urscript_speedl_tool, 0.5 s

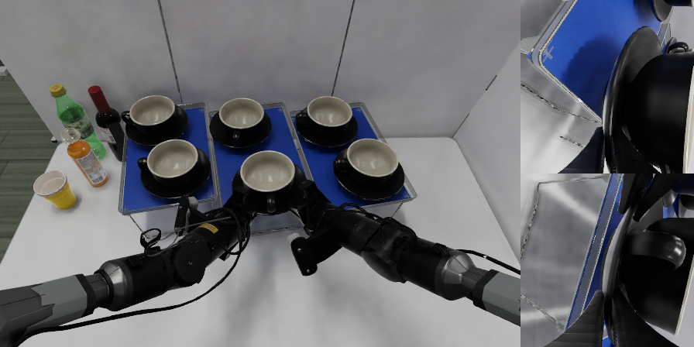R 64 542 341, -53 53 66, -37 -85 39, 5. L -21 547 336, 45 51 73, 27 -86 43, 5. Camera 732, 0 79 61, 100 0 0

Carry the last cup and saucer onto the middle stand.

speedl(in_tool([-0.045, 0.001, 0.059, 0.01, -0.06, 0.04]), a=5) # right
rq_move(255) # right
speedl(in_tool([0.038, 0.006, 0.070, 0.08, -0.04, 0.03]), a=5) # left
rq_move(255) # left
